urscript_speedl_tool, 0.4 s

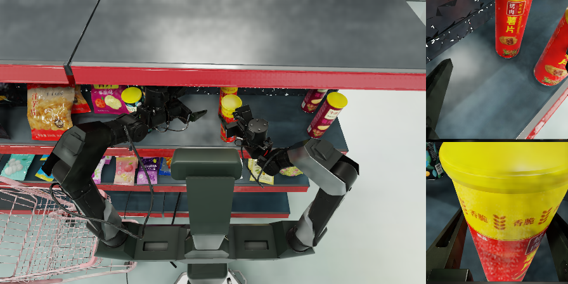R 77 663 525, -41 18 90, 91 0 41, 67. L -58 624 541, 63 39 67, 72 1 -69, 105. Camera 828, 2 85 52, 100 -2 0

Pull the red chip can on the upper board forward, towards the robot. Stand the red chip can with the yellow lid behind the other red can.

speedl(in_tool([-0.043, -0.033, 0.024, 0.09, 0.01, -0.01]), a=5) # right
rq_move(109) # right
speedl(in_tool([-0.008, -0.021, -0.057, 0.00, 0.01, 0.00]), a=5) # left
rq_move(1) # left
